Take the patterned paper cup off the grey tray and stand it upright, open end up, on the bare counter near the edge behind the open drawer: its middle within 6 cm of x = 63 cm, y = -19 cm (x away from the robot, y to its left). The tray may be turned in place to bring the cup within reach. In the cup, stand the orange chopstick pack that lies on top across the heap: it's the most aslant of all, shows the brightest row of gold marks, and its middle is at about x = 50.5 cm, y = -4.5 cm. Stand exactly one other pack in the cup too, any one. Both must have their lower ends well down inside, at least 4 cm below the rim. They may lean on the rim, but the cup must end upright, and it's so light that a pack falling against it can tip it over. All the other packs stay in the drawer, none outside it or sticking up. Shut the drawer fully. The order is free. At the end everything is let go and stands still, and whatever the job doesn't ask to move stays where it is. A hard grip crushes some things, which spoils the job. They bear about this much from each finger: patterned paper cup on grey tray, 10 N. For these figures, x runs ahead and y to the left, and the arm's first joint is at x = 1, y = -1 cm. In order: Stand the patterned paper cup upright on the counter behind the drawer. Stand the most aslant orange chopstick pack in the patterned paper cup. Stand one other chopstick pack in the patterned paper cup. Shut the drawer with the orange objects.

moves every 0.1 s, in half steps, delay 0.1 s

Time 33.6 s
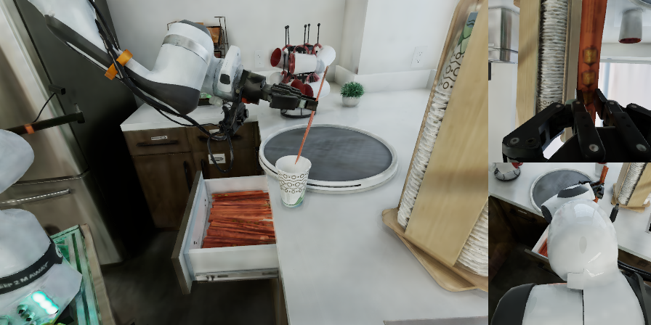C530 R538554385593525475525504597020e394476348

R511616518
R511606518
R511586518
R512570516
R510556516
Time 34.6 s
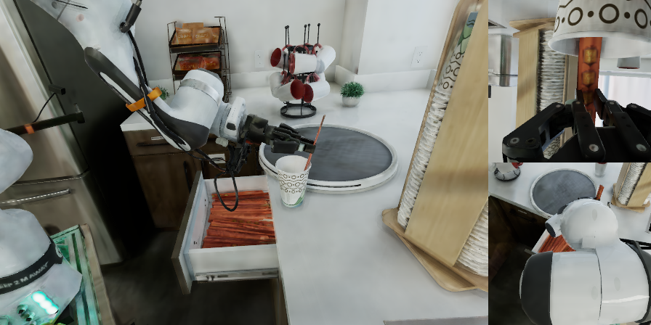C530 R538574385593526475525504597024e406479350

R506510512502498500519
R506512512502500500510
R506512512
R506510510
R508504506
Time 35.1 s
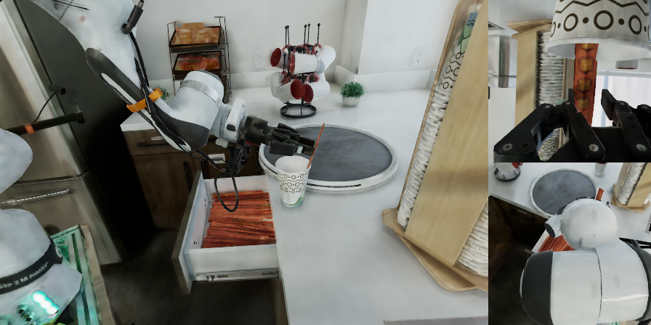C530 R538575386593526475525504597039e406480350

R508500504
R506498502
R504498500
hold
hold
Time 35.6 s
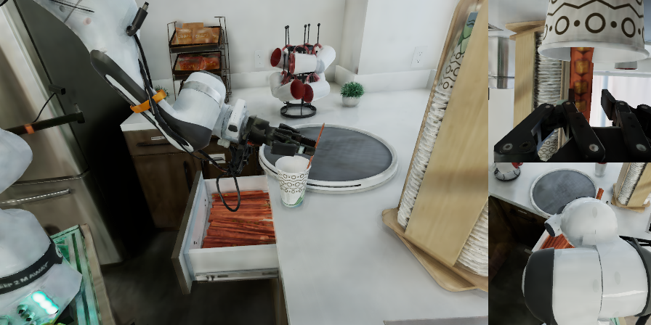C530 R539575387593526475525503597039e407480350

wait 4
R480492499
R462484499
R436480504
R412474505
R372478512502502506500
R339484517502502512500
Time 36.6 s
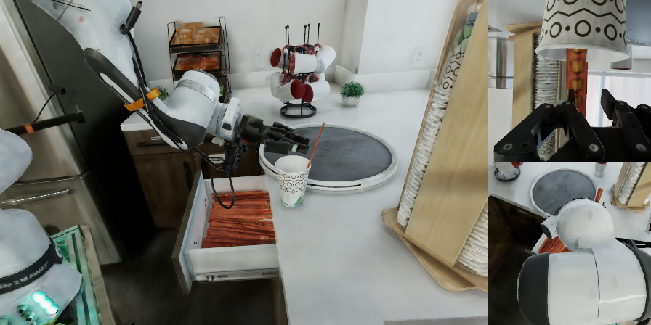C530 R532575391593527476524503597039e402478351

R343518515507502532468
R360550510511500550468
R388574503514500564471
R410586503518500571482
R420592506520500573492
